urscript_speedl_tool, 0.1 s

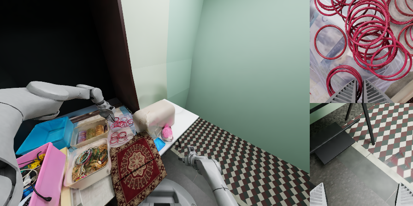R 267 851 377, 3 88 48, 100 -2 -1, 119. L -404 587 591, 6 98 17, -30 18 -94, 10. Base. Camera 651, -1 55 84, 100 2 0

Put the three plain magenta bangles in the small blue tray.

speedl(in_tool([0.000, 0.000, 0.000, 0.00, 0.00, 0.00]), a=5) # right
rq_move(2) # right
speedl(in_tool([-0.019, -0.011, -0.009, -0.02, -0.01, -0.03]), a=5) # left
rq_move(254) # left
set_base([0.000, 0.000, 0.00])
